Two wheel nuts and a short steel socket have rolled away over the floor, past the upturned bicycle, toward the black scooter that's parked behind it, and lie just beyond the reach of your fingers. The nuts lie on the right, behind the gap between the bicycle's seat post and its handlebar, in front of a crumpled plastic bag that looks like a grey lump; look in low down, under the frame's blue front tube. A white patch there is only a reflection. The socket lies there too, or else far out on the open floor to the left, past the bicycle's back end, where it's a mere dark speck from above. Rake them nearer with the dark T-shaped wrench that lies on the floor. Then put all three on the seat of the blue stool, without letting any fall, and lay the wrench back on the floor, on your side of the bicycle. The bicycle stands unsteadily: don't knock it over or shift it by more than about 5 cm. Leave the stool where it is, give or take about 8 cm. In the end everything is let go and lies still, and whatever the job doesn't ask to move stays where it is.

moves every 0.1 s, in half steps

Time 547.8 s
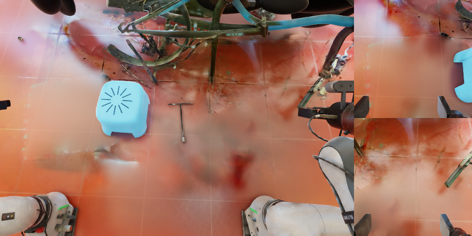C571 R611665316500588547600500499089e596615166 L347661322502587548600499497089e363613172

L522506506496502501500
L545510513492502500500
L583520524485504500500
L601522531484506500500
L616526533480508501500
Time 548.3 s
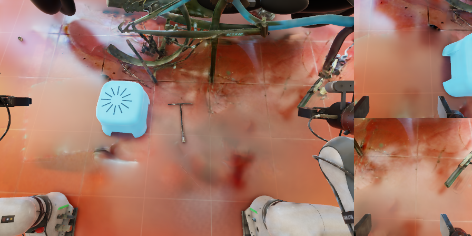C571 R611665316500588547600500499089e596615166 L365666326504592539600499493089e361606181

L619526535480508501500
L619528535480506501500
L621528534482506503500
L622530530482504503500
L624530529482504503500
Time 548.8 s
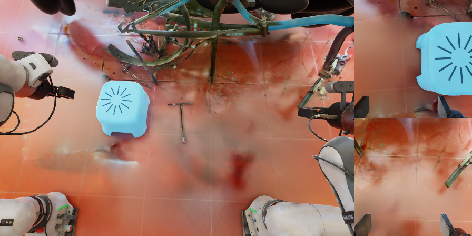C571 R611665316500588547600500499089e596615166 L396674334503597523599499487089e363592204

L623534527482504503500
L625536527484504502500
L624538523486502504500
L624540521488500503500
L627544518490498503500
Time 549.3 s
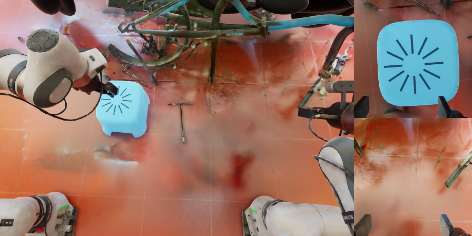C571 R611665316500588547600500499089e596615166 L429684339502599510599499485089e368588233

L626546516492498502500
L626552508496496501500
L625554502501492502500
L618560493506490500500
L613562489510488499500
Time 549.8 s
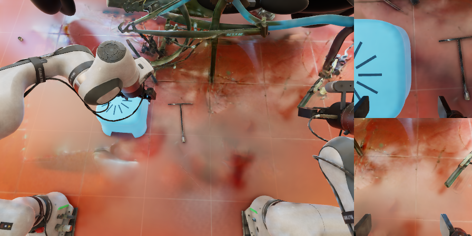C571 R611665316500588547600500499089e596615166 L458697340502600508599499490089e374592257

L604568479515488500495
L601570475519488501495
L598574470523488500489
L589574468523490500493
L580576464525492500484
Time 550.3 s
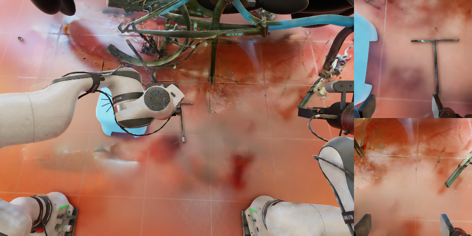C571 R611665316500588547600500499089e596615166 L486718330500597526600500501075e388602268

L579576462527492501490
L572576458529494501480
L567574457531496500488
L552566463529496501480
L543560468525496502490
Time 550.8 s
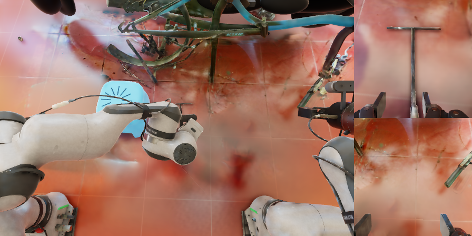C571 R611665316500588547600500499089e596615166 L502737318498587549600500505048e406612268

L522564488517498502485
L504572507511500501494
L491562519504500499494
L496544518
L500512508
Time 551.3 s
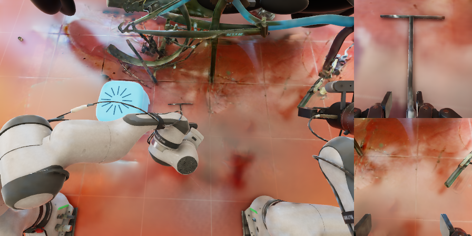C571 R611665316500588547600500499089e596615166 L502751319497584554600500506036e413620269

L502502501
hold
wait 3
L503504503
L504510507
L505510509
